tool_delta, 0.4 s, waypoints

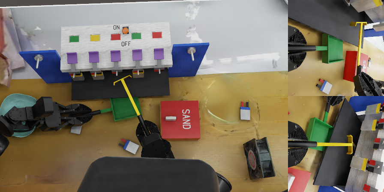R 1 1002 185, -30 59 75, 90 -8 42, 14. L -189 1057 236, 80 57 18, 22 0 -97, 14. Camera 1104, 0 96 27, 100 0 0

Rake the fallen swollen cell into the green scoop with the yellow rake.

R510474505490484520486 L500500500500500500486
